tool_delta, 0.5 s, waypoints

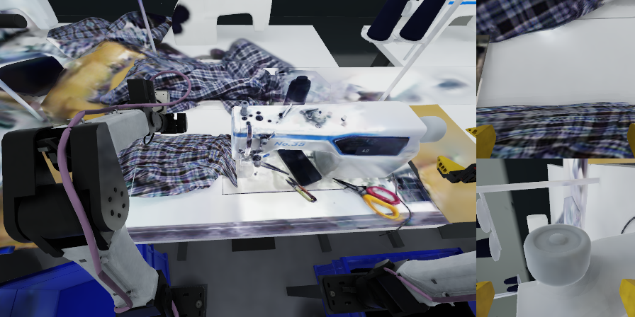R 608 400 327, -16 21 96, 0 98 -21, 94. L -233 485 477, -4 72 69, 100 0 6, 93. Camera 596, 2 82 57, 100 -3 0

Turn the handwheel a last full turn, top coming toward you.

done
